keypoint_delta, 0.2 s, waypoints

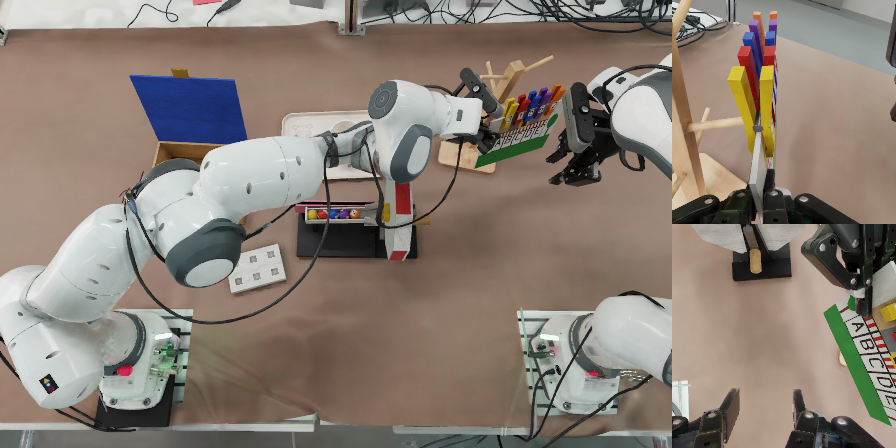R 437 741 370, -22 97 -5, 8 7 99, 45. L 346 801 483, 79 60 16, 34 -19 -92, 4. Camera 1046, -1 95 32, 100 1 0

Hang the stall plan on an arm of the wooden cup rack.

R500500500501500504500500495 L497500497499501506502499497
